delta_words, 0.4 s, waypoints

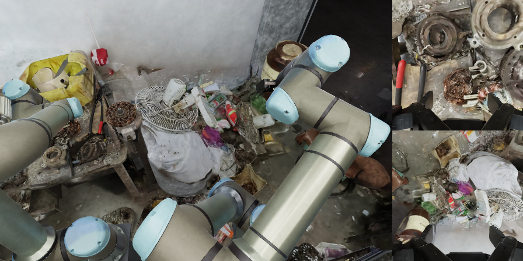R 261 588 552, -5 88 48, -100 -2 -6, 88. L -616 903 646, 2 97 22, -97 8 -24, 85. Camera 1002, 0 83 56, 100 0 0

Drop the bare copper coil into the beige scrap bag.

L right 3 down 86 away 19 cw 4 tipleft 1 open 1
